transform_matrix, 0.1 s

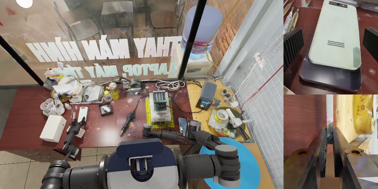R 308 -329 58, 12 -86 -49, -3 -50 87, 7. L 542 511 45, 87 -7 -49, 4 -98 19, 73. Camera -91 -10 1426, 51 -2 -86, -9 -100 -3
right matrix: 0.992 -0.032 0.122 0.308 0.090 -0.498 -0.863 -0.329 0.088 0.867 -0.491 0.058; gripper: 0.007
left matrix: 0.496 0.036 0.867 0.542 0.185 -0.980 -0.066 0.511 0.848 0.193 -0.493 0.045; gripper: 0.073

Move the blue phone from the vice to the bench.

right matrix: 0.991 -0.028 0.127 0.308 0.097 -0.494 -0.864 -0.329 0.087 0.869 -0.487 0.055; gripper: 0.000
left matrix: 0.496 0.036 0.867 0.542 0.185 -0.981 -0.066 0.511 0.848 0.193 -0.493 0.045; gripper: 0.075
